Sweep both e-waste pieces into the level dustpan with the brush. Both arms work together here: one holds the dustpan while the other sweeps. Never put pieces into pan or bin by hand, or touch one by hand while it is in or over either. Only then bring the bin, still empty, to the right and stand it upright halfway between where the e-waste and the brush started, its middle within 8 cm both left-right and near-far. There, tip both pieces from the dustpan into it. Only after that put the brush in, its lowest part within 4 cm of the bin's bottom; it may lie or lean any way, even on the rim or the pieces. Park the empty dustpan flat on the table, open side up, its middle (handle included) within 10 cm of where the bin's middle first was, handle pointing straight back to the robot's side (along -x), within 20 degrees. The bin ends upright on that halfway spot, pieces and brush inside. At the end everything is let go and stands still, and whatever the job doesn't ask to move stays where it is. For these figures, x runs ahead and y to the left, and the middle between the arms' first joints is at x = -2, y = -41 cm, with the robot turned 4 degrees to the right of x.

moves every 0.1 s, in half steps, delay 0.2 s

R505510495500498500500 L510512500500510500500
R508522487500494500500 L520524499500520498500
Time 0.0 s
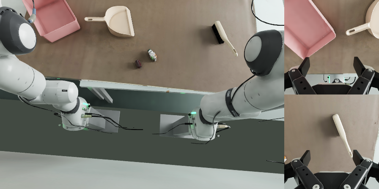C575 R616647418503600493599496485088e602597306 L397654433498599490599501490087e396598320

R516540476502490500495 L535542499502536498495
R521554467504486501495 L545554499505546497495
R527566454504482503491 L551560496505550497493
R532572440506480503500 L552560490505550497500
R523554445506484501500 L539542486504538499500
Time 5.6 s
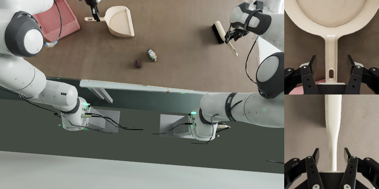C575 R636712389501600501597499526055e605594285 L435710431500600500518500402063e402600324

R499540504 L502536502
R498524502 L502520502
R498512502 L500508502
R496504501
R496500501
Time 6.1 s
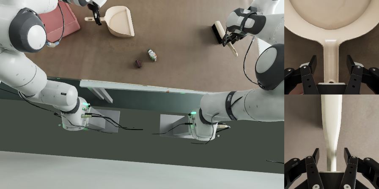C575 R637720389501600499597499525055e605595291 L435718431501600499518499402063e402601327

R494500501
R494500499
R494500499502502502460 L498500500502500502460
R494500499502502502460 L498500500502500502460
R496500499502502502460 L498500500502500502460
R496500499502502502462 L498500500500500502460
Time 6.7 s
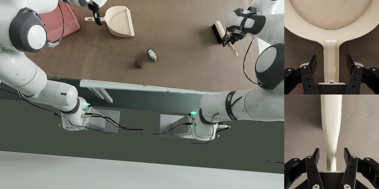C575 R637720390501600499597499525039e605595291 L435718431501600500518499402046e402601328

R496498499502502502477 L498500500500500502470
R496498499502500502479 L498500500500500502471
R496498499502500502479 L498500500500500502471
R496498499500500500479
hold
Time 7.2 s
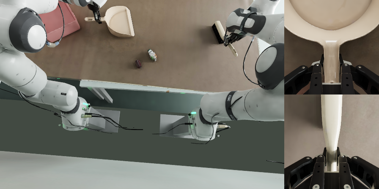C575 R636720390500600500597500524021e606595291 L435718431501600500518499402029e402601328

hold
hold
hold
R495474495 L497488481500502500490
R491452493 L497474465500504500490
R467444477500504500490 L495470439500508500490
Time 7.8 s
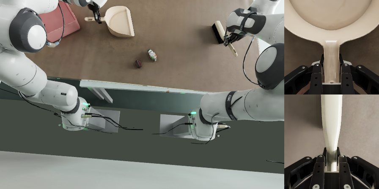C575 R636720390500600500597500524021e605595289 L435718431500600500517500402029e402601326

R445442461500508500490 L497468415500512500490
R433448451500510500490 L496466406502514500490
R424464442500512498490 L497470400502514498490
R421476435500514498490 L498474398503514496490
R419484433500516498490 L498480396503514496490
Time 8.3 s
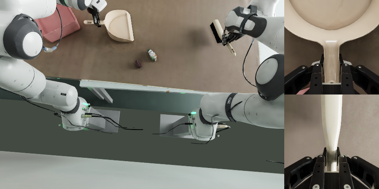C575 R629714386499600500597501523021e604595282 L435716422499600499513499401029e401599320

R442486446500512498490 L500484419503512494490
R441486448500514498490 L504484420503512492490
R437486448500514500490 L507484418503512492490
R426486444500516500490 L510486410504512490490
R440486454500512498490 L511486427504510490490
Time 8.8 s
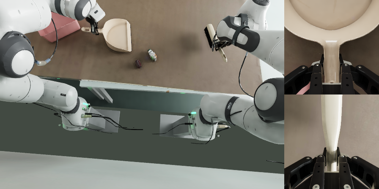C575 R616713377500600500598500518021e601596269 L434715406496600499506499400029e399596306

R439484452502514498490 L510484425504510490490
R435484449502514498490 L508484420504512490490
R426484442500516498490 L510486410504514490490
R443484453500512498490 L509486427504510490490
R441484452503512496490 L509484427504510490490
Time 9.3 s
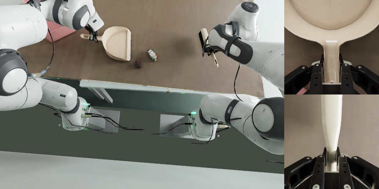C575 R603714368499600499599501512021e600598260 L434715393496600499499498400029e397596294

R437484450502514498490 L510484425501510492490
R428486444502516498490 L509484418501510492490
R444486455503514496490 L510484433501508492490
R443484453503512496490 L510488451502506498490
R439484450503514496490 L508492465504506503490
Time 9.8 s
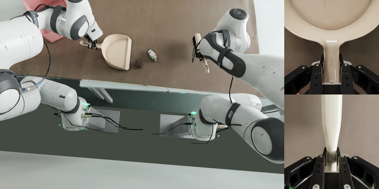C575 R591714360499600499600501507021e600602250 L434715381496600499493498400029e393598283

R428486444503516496490 L508498473503504509490
R444486457503512496490 L507498481503502509490
R442486455505512497490 L502496486501500506490
R439486452505514497490 L497494491
R429486446503516496490 L493494493
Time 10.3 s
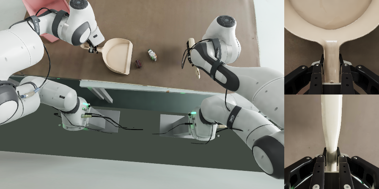C575 R579714351499600498600501502021e602606242 L435715376492600500489499401029e392599278

R444486455505512497490 L493494495
R450486458505512497490 L493494495
R457486463505512497490 L495494495
R459488465503510496490 L494494497
R463488468503510496490 L496494499
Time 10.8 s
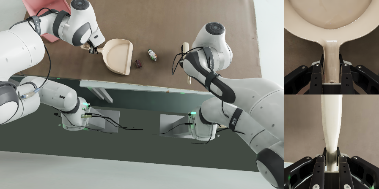C575 R566713343499600499600501495021e606609237 L435715375491600500489499401029e392599278

R468488473502508498490e505522470 L496496499
R477488478502508498490e500522472 L500496502
R482486483505508497490
R486486486505508497490
R484486485505508497490
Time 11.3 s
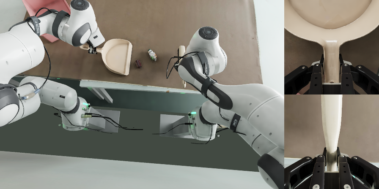C575 R561714339499600498600501493021e607611235 L434715375490600500490499401029e393600276

R482486483503508496490
R481486481503506496490
R484486483503506496490
R488484488503506496490
R491484493504506499490
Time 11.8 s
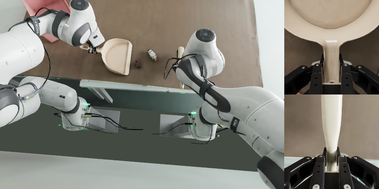C575 R558714337499600499600501492021e607611234 L434714375491600500490499401029e393600276

R493482493504504499490
R495482493504504499490
R495484493502504498490
R495486495
R496488497
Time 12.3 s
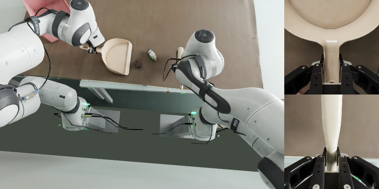C575 R558714337499600499600501491021e607612234 L434714375491600500490499401029e393600276

R498494500
hold
hold
hold
hold
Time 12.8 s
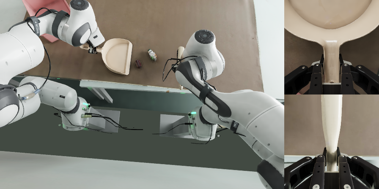C575 R557712336500600500599500489021e608613232 L434714375491600501490500400029e393600276

hold
R477512503
R457524505
R432536510
R413546515
R404552515
R397548514494498499490
R392540516492498499490
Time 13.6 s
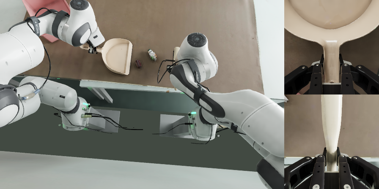C575 R550715336500600503599500489021e605611235 L434714375491600501490500400029e393600276

R409530514492498501490
R408522518494498501490 L500504500
R409516524 L500504500
R405514528 L500506500
R400512529 L500508500
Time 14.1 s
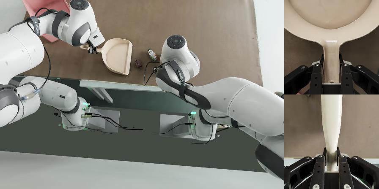C575 R533719336501600501599499490021e598602250 L434714375491600501490500401029e393600276

R400512533 L500510500
R399514535 L500512498
R397514537 L500512498
R397514537 L500512498
R395514536 L500512500
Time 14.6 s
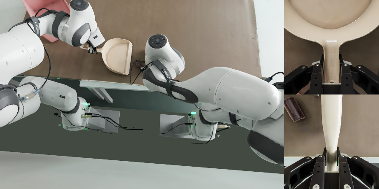C575 R515719337501600502599499489021e590598261 L434715375491600501490500401029e393600276

R393514536 L502514500
R393512536495500503490 L502514500
R393510536493500505490 L500516498
R395508534493498505490 L500516498
R399508535493498507490 L500516498
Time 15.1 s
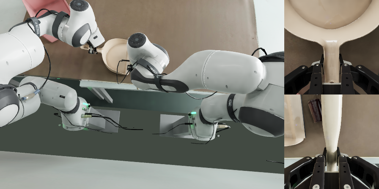C575 R497719339503600503599497489021e584597281 L434715375492600501490500401029e393600276

R402508531493498507490 L500514498
R398508529491496507490 L502514500
R411512525491496505490 L502512500
R424514523491496503490 L502512498
R439518525494498501490 L502510498
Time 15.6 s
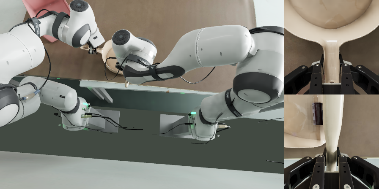C575 R483718342502600503599499489021e581598299 L434716375492600501490500401029e393600277

R451518529 L502508498
R467518529 L502504498
R479518529
R491498529
R497480530
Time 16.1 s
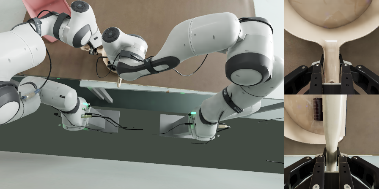C575 R473718341500600500599500489021e578602310 L434717375492600500490499401029e393599278

R502450525
R507432519
R512428514
R518428513
R522436514
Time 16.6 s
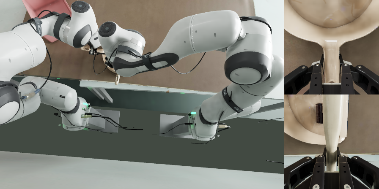C575 R472712343501600499599499488021e578602310 L435718375491600500489499401029e393599278

R522446512
R522458512
R520466513
R520478513
R518480515
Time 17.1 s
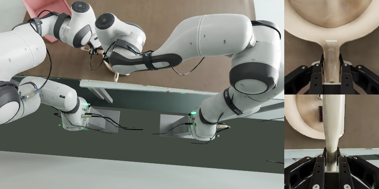C575 R472701343501600500599499488021e580600304 L435718375491600500489499401029e393599278

R518482513
R516478513
R516476513
R516480513
R516486515
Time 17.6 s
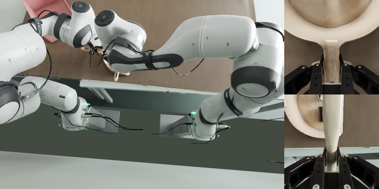C575 R473698343501600500599499488021e580599302 L435718375491600500490499401029e393599278

R516490515
R516494515
R516496513
R516496513
R514496512
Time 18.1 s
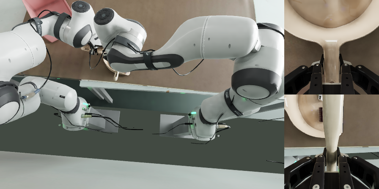C575 R473696343501600500599499488021e581599300 L435717375491600500490499401029e393599278

R511500508
R508502501
R505504497
R503504496
hold
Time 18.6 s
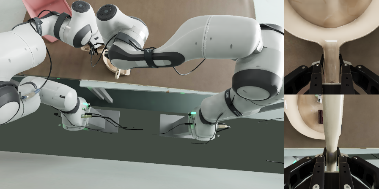C575 R475695345501600500599499490021e581598299 L435717375491600500490499401029e393599278

hold
R497500504
R495500503
R495500503
R495500503
R496500501
R496502501
hold
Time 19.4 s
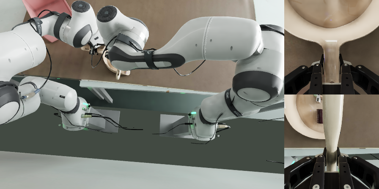C575 R475695345501600500599499490021e581598299 L435717375491600500490499401029e393599278

hold
hold
hold
L498500500502500500525
L498500500502500500525
L498500500502500500525
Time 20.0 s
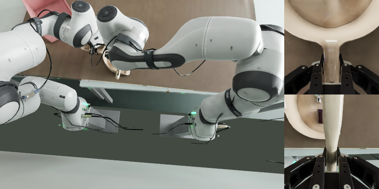C575 R475695345501600500599499490021e581598299 L435717375491600500490499401029e393599278

L498502500500500500518
L498504498500500500505
L498506498
L498506498
L498506498
